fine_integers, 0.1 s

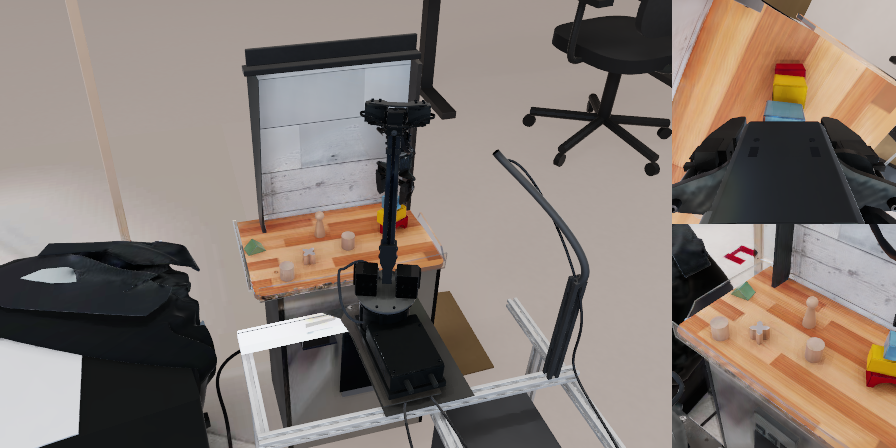R 313 -132 97, -2 3 -100, -88 -47 0, 55. Camera -748 310 839, 78 -23 -59, -28 -96 0
31287,-13246,9723,-26795,16100,535,5452

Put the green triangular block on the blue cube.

31291,-12245,11541,-28102,13881,423,5600
